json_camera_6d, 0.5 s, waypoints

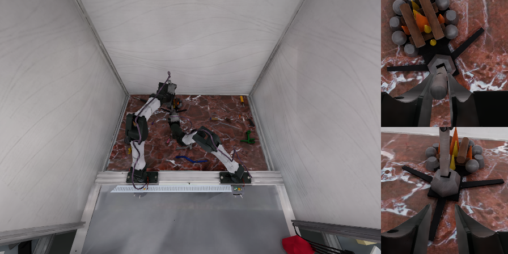R -133 -74 1084, -18 -85 50, 98 -14 11, 29. L -147 -190 1068, 29 -21 93, 91 36 -21, 14. Camera 964, 1 -51 -86
{"right": {"position": [-0.133, -0.074, 1.084], "rotation": [0.020, -0.512, -0.859, 0.984, -0.142, 0.107], "gripper": 0.029}, "left": {"position": [-0.147, -0.190, 1.068], "rotation": [0.295, -0.909, -0.294, 0.909, 0.362, -0.205], "gripper": 0.014}}

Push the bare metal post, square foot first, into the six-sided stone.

{"right": {"position": [-0.134, -0.074, 1.084], "rotation": [0.020, -0.512, -0.859, 0.984, -0.142, 0.107], "gripper": 0.029}, "left": {"position": [-0.144, -0.178, 1.092], "rotation": [0.325, -0.902, -0.283, 0.894, 0.391, -0.218], "gripper": 0.000}}
